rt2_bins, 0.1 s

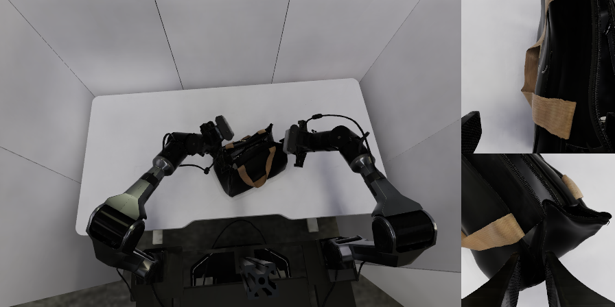R 332 -155 192, 29 55 -78, 96 -20 21, 20. L 351 36 186, 29 -49 -82, -92 -39 -10, 100. Camera 10 29 991, 36 -1 -93, -6 -100 -1

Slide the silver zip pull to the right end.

0 128 128 128 128 128 128 255 129 126 128 128 128 128 1
